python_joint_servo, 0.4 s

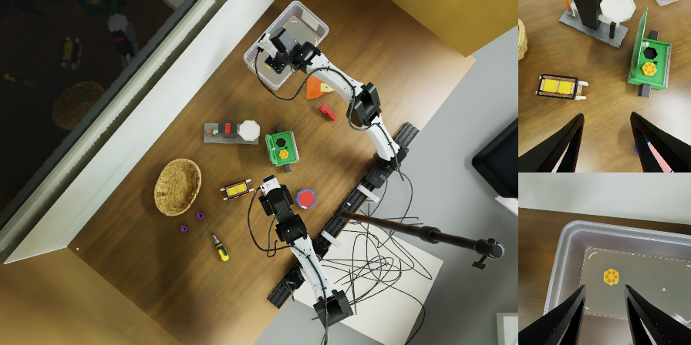R joints -3 141 131 -49 -4 -7, 602 -262 118, 51 4 -86, 10 -100 1, 47. L joints -24 70 45 -30 0 0, 288 122 148, 52 -23 -82, -41 -91 0, 57. Camera 314 157 1424, 4 -5 -100, -77 -64 0
right.servo_j([-0.053, 2.460, 2.290, -0.861, -0.065, -0.127])
right.gripper.move(0.047)
left.servo_j([-0.427, 1.224, 0.784, -0.532, -0.007, 0.000])
left.gripper.move(0.057)

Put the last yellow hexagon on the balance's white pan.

right.servo_j([-0.009, 2.165, 1.976, -0.709, -0.113, -0.183])
right.gripper.move(0.048)
left.gripper.move(0.058)
